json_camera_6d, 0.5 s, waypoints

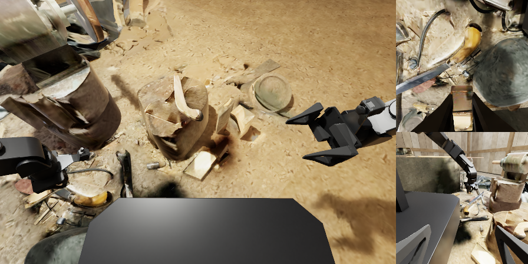R 224 13 388, -99 14 -8, -16 -85 49, 85. L -412 151 529, -16 59 79, 56 71 -42, 23. Base. Camera 759, 1 -50 -87
{"right": {"position": [0.224, 0.013, 0.388], "rotation": [-0.003, -0.500, -0.866, -0.159, -0.855, 0.494], "gripper": 0.085}, "left": {"position": [-0.412, 0.151, 0.529], "rotation": [0.810, -0.380, 0.447, 0.565, 0.712, -0.418], "gripper": 0.023}, "base": [0.000, 0.000, 0.000]}

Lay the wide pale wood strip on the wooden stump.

{"right": {"position": [0.224, 0.012, 0.388], "rotation": [-0.004, -0.499, -0.867, -0.159, -0.855, 0.493], "gripper": 0.085}, "left": {"position": [-0.264, 0.060, 0.549], "rotation": [0.985, 0.025, 0.168, 0.066, 0.853, -0.518], "gripper": 0.000}, "base": [0.000, 0.000, -0.001]}
